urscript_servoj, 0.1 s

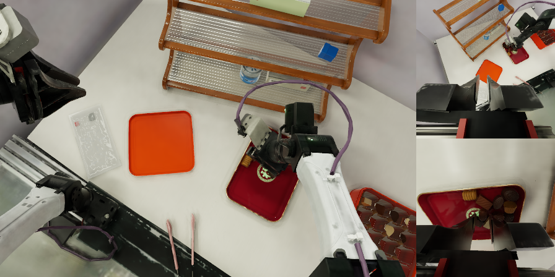R joints 31 124 93 -49 -18 -57, 366 -68 34, 0 37 -93, 100 -3 -1, 31. L joints 15 54 88 -71 36 24, 207 283 372, 80 -36 -48, -40 -92 1, 20. Camera 150 -1 762, 24 14 -96, 53 -85 1
servoj([0.5392, 2.1586, 1.6275, -0.8514, -0.3215, -1.0019]) # right
rq_move(162) # right
servoj([0.2650, 0.9410, 1.5351, -1.2449, 0.6324, 0.4178]) # left
rq_move(195) # left

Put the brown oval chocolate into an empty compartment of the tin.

servoj([0.5383, 2.1655, 1.6107, -0.8229, -0.3088, -0.9774]) # right
rq_move(197) # left
